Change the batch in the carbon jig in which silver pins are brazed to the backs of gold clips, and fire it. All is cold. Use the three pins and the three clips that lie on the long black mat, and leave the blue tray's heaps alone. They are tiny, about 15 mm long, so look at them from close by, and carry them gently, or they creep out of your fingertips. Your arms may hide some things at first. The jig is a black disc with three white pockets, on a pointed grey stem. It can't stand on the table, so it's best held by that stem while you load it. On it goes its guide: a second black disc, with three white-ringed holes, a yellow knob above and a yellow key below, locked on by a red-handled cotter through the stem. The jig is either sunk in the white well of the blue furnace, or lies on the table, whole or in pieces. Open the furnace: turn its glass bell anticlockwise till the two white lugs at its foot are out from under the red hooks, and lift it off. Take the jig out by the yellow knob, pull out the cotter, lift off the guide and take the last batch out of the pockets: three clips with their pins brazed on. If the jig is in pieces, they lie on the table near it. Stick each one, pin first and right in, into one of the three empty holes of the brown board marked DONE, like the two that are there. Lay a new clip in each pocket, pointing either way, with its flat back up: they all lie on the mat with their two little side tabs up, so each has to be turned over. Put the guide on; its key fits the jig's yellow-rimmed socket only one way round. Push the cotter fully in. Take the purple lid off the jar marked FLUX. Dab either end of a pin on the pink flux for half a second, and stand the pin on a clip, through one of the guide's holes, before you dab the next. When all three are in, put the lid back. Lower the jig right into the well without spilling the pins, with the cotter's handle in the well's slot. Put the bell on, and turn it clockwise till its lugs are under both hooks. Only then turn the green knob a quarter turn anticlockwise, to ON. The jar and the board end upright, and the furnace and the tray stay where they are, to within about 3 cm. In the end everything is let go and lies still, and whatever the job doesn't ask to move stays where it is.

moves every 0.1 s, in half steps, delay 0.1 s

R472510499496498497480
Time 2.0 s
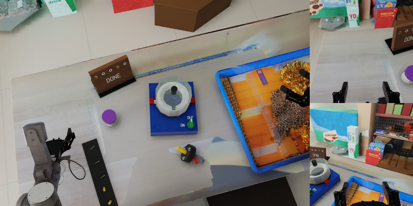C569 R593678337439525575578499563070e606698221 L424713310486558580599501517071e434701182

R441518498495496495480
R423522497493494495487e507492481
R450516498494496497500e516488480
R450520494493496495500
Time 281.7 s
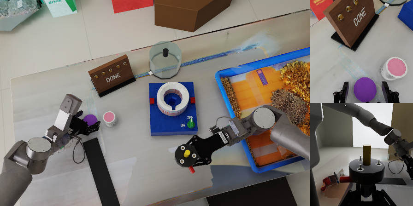C569 R516704286411498455455501589020e627667268 L444739330538570561585500448067e396653222

L500512498
L498512498
L498514500
L500518498
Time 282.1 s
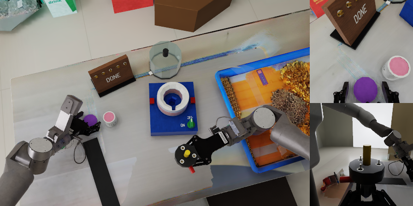C569 R516704286411498455455501589020e627667268 L444741330538570561585499448067e396654222

L501514496
L500508498500500502460
L498504500500500502460
L500502498500502500460
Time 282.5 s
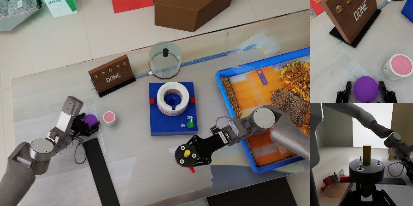C569 R516704286411498455455501589020e627667268 L443743330537570561586500448053e397655223

L500502498500500500460
L500502498500500500460
L500502498500500500460
hold
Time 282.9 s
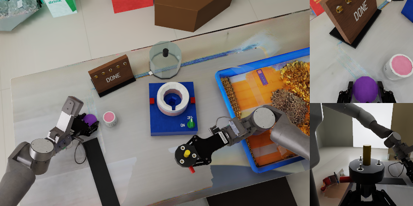C569 R516704286411498455455501589020e627667268 L443743330537570561585500448049e397655223

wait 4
L500488498
L500474498
L505446497
L509426497
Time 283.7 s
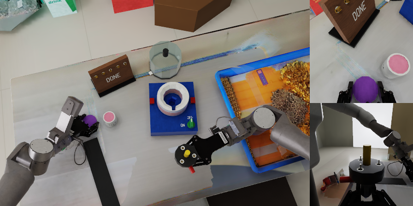C569 R516704286411498455455501589020e627667268 L444742329537571560585499448049e396654222

L527418486
L541420474
L544452479
L534482494
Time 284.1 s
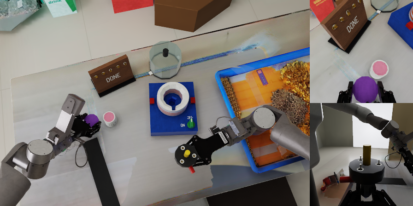C569 R516704286411498455455501589020e627667268 L449727325537571560586500448049e393649217

L525502498
L523504498
L519502497e504514501
L516502499e502514500
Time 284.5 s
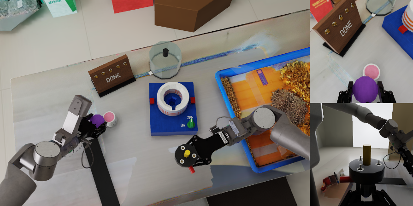C569 R516704286411498455455501589020e627667268 L453727324537570561585500448049e393649218

L516500499
L516500499
L512500500
L508498501
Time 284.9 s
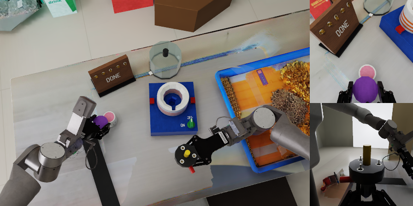C569 R516704286411498455455501589020e627667268 L456728324537570561585500448049e394651218

L504498503
L502496502
L502496502
L500496502
L500496502
L502496502
L502496502
L500496502
L500496502
L502496502
L502496502
L500496502
L509498516
L519500530
L525500535
